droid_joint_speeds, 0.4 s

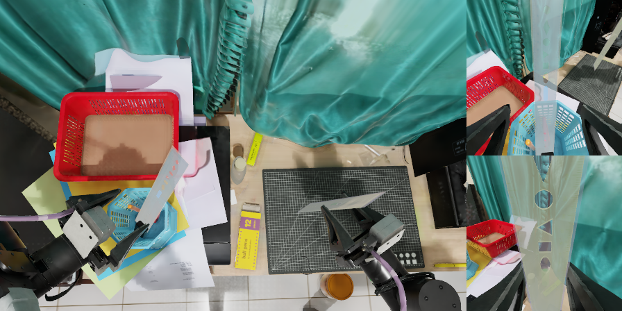R joints 30 86 35 49 -1 0, 380 8 208, 85 53 -3, 53 -85 0, 39. L joints 44 115 103 -84 68 98, 373 363 213, 61 -70 -38, -76 -65 -2, 70. Camera 318 216 768, 26 -5 -96, -2 -100 5

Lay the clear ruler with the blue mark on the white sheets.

[0.00, 0.01, 0.00, 0.00, 0.00, 0.00, 0.69, 0.00, 0.00, 0.00, 0.00, 0.00, 0.01, 0.22]
